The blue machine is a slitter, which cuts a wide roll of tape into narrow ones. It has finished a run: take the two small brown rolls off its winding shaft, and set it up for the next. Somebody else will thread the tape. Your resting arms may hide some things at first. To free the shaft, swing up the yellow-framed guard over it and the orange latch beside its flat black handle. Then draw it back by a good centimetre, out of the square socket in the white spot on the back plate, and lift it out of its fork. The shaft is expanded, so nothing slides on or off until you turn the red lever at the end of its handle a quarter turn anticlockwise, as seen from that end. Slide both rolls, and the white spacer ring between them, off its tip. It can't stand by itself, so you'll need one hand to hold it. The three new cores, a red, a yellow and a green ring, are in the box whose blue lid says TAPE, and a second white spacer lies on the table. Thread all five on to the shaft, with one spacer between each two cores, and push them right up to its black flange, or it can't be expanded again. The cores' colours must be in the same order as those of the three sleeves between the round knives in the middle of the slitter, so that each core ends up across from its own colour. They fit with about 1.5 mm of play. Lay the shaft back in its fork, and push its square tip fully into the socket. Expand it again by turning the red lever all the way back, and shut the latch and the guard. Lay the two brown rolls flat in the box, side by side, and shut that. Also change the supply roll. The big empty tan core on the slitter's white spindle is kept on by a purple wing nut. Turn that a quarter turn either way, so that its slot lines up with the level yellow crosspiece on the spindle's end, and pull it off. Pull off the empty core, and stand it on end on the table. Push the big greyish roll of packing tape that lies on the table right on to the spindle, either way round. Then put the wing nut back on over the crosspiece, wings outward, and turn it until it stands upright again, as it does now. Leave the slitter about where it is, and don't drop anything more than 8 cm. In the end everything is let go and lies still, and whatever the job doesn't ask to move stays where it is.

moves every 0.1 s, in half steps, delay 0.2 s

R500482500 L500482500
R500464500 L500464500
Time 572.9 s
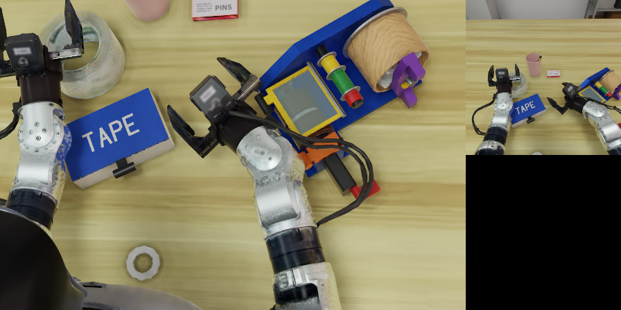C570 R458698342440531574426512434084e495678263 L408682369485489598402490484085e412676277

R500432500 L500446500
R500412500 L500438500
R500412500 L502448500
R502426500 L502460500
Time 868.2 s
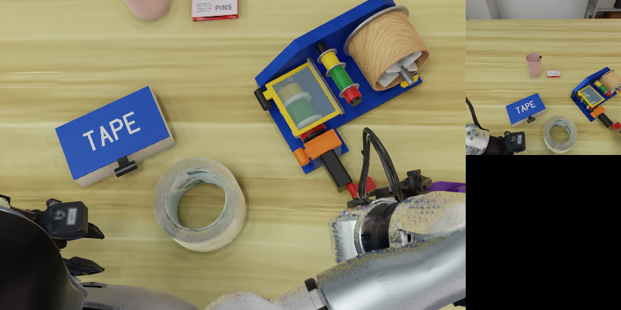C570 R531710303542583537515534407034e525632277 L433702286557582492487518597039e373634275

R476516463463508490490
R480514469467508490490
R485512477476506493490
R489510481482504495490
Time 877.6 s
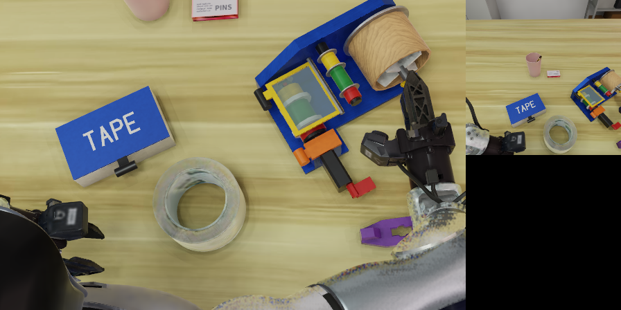C570 R526691339488500599499600500018e523650274 L433702286557582492487518597039e373634275

R501496528
R501496528
R503494526
R503492524
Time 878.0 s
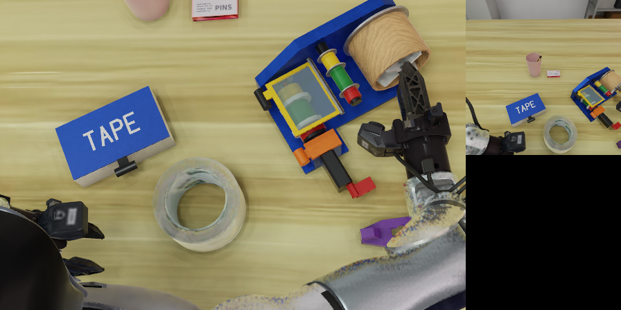C570 R525692342488500599500600500018e522651275 L433702286557582492487518597039e373634275

R503492522
R501492520
R501494520
R503494516
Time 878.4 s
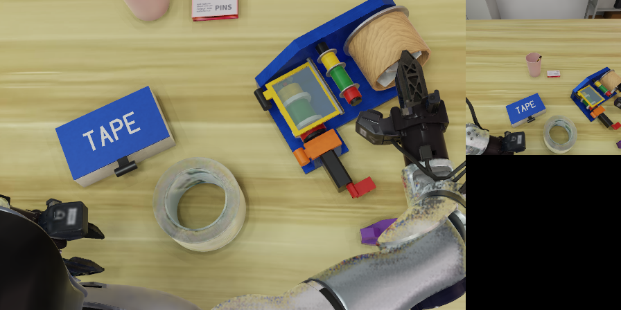C570 R525692346488501599500600499018e520653277 L433702286557582492487518597039e373634275

R505494512
R502494506
R502494504
R502496502
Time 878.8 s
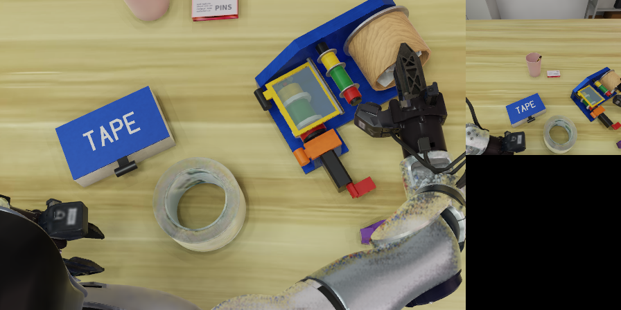C570 R524692348488500599500600500018e519654278 L433702286557582492487518597039e373634275

R504496502
R504496502
R502496502
hold
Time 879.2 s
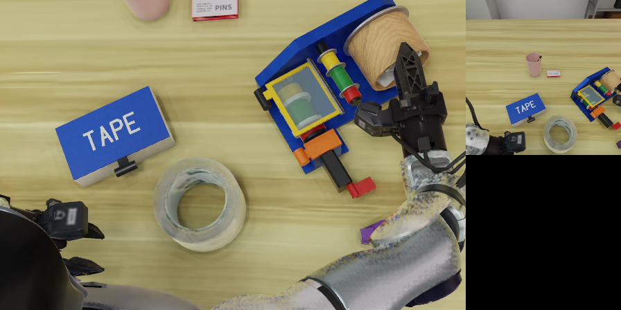C570 R525691348488500599500600500018e519654278 L433702286557582492487518597039e373634275

R500500502500500500492
R500500500500500500492
R502500500500500500490
R500500500500498500492
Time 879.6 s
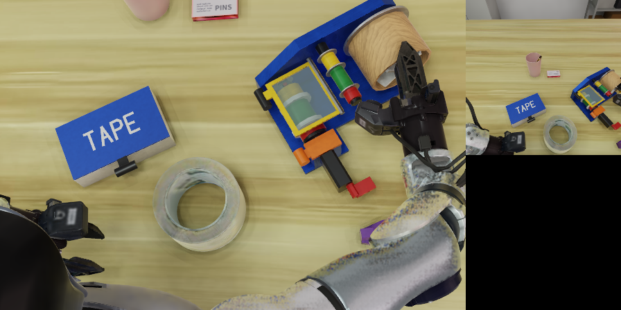C570 R525691348488500599500600500012e519654278 L433702286557582492487518597039e373634275

hold
hold
hold
hold
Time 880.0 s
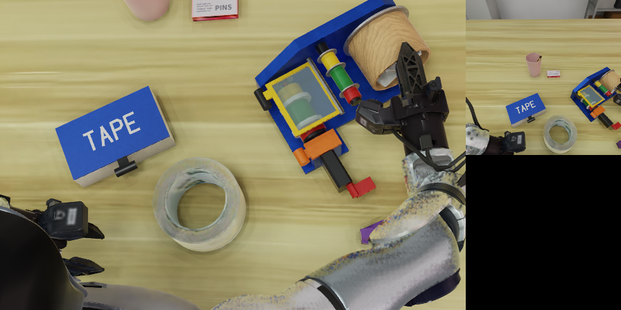C570 R525691348488499599500600501004e519654278 L433702286557582492487518597039e373634275

hold
hold
hold
R504500494
R509498488
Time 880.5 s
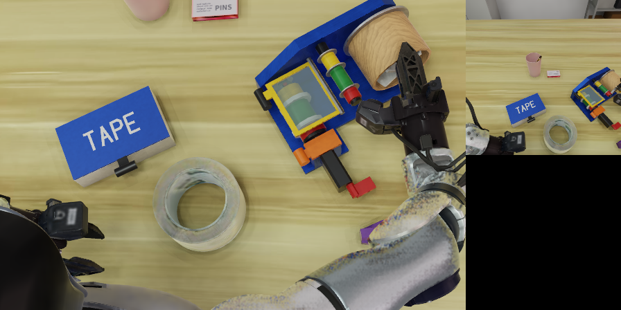C570 R525691348487499599500600501004e519654278 L433702286557582492487518597039e373634275

R513498477
R516500469
R518502461
R520502457
R522502455
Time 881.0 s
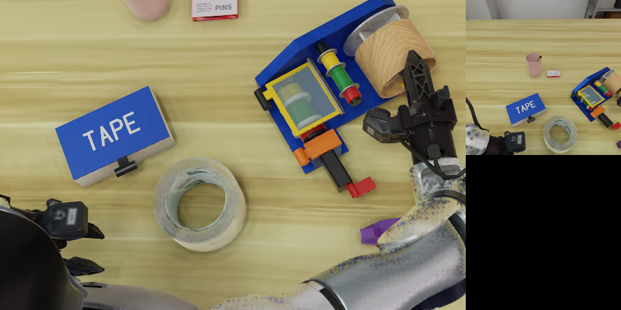C570 R527690345487499599500600501004e521653276 L433702286557582492487518597039e373634275

R522500453
R522500455
R518502461
R514500469
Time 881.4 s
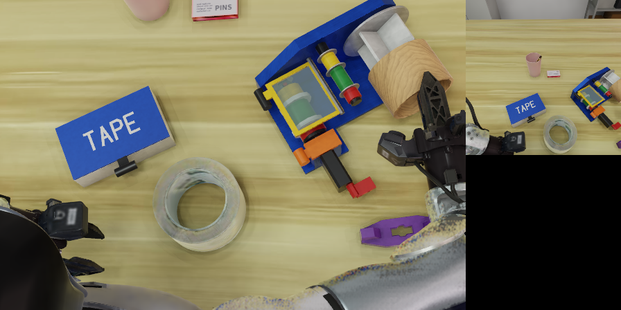C570 R531690337488499599501600501004e523651273 L433702286557582492487518597039e373634275

R507498480
R509498482
R509500482
R509500482
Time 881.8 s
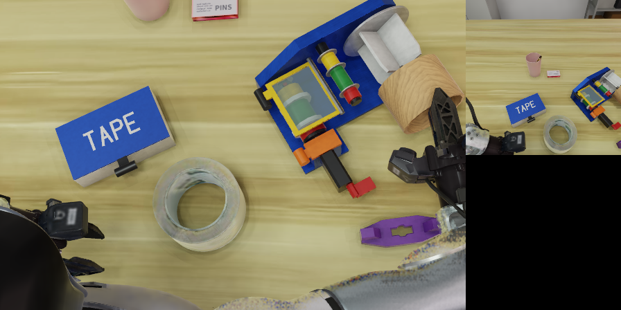C570 R534690332488499599501600501004e525651271 L433702286557582492487518597039e373634275

R511498481
R513498481
R511498481
R509496488
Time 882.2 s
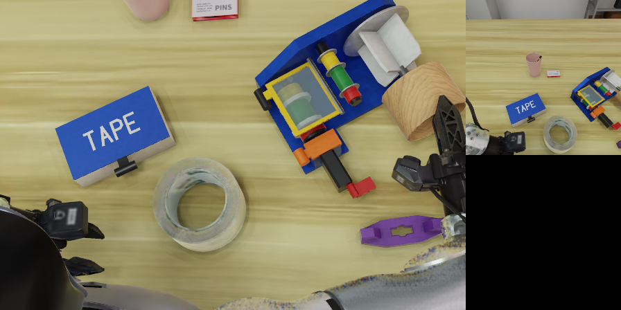C570 R535691330487499599500600501004e525651270 L433702286557582492487518597039e373634275

R506498492
R502500494
R504500494
R502500494
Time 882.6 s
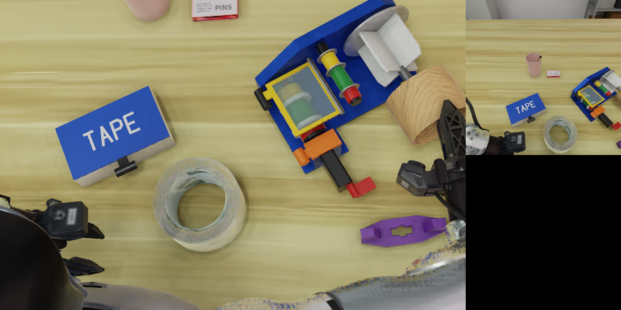C570 R535690329487499599501600501004e525651269 L433702286557582492487518597039e373634275

R502500494
R502502496
hold
hold
hold
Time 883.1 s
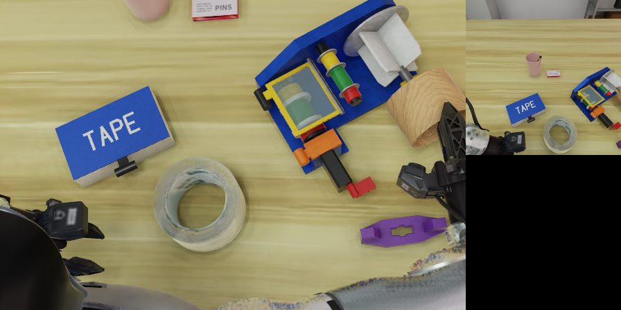C570 R536691328487500599500600500004e525650269 L433702286557582492487518597039e373634275

hold
R490490493490492497497
R481480487480482493497
R463476480470476492497
R449482473464472492497
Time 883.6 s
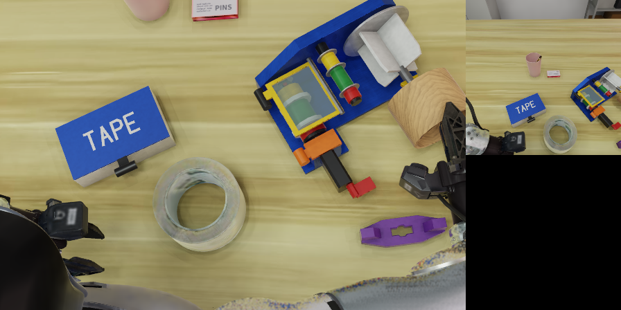C570 R536688328485502599502600498004e526647268 L433702286557582492487518597039e373634275

R436478471463472490497
R426478472463470490497
R417476476465470486497
R411478481465470484497
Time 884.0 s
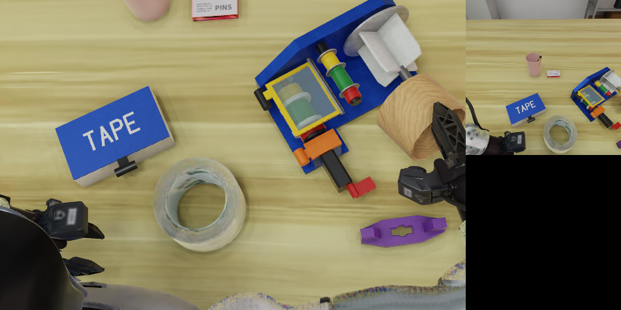C570 R530682324473521594511598481004e530632263 L433702286557582492487518597039e373634275

R429486488477478489497
R428486496481478489497
R422482500479476485497
R434478503485480487497
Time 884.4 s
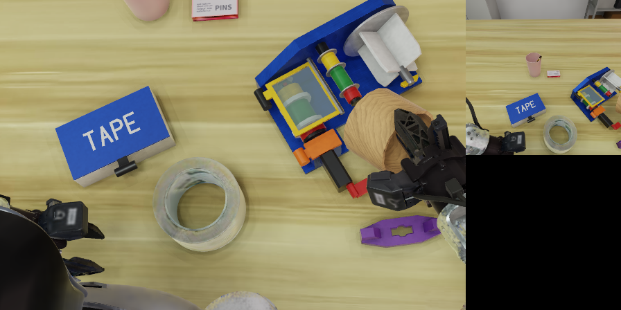C570 R519678320464540584523591466004e530622255 L433702286557582492487518597039e373634275

R428484506485478485497
R420486510483474483497
R438482511491480486497
R437486515489480487497
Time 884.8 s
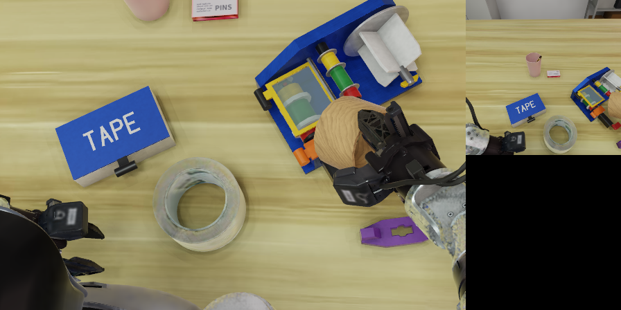C570 R508676320459553574535584459004e529620252 L433702286557582492487518597039e373634275

R427488520487478483497
R429486522489478487497
R431490520489480485497
R425492524487478481497
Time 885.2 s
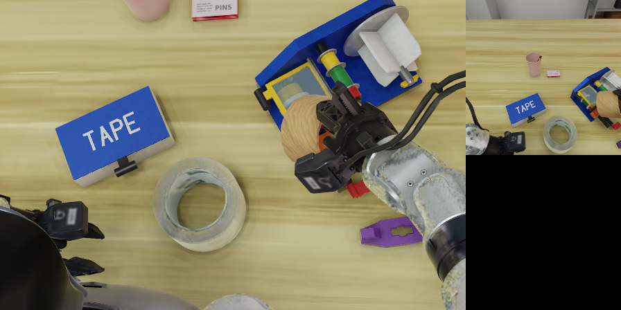C570 R497675322456563563549576458004e529620256 L433702286557582492487518597039e373634275

R429490524491480484497
R433494525491482482497
R429500528489482481497
R433496527491484482497
